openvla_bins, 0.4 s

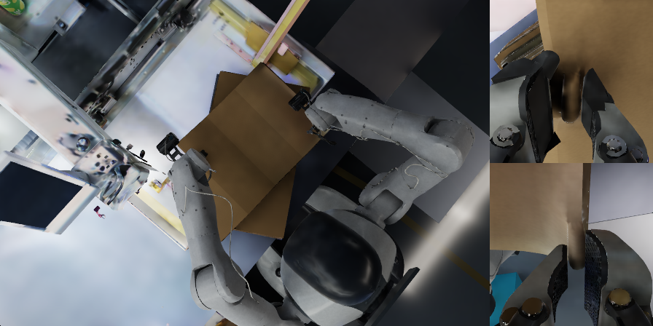R 267 -132 1383, 16 6 98, 70 -71 -7, 9. L -158 -11 1377, -3 -12 99, 70 -71 -7, 12. Camera 1540, 0 -5 -100

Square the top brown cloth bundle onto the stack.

118 89 128 129 126 88 0 143 152 127 129 127 88 0
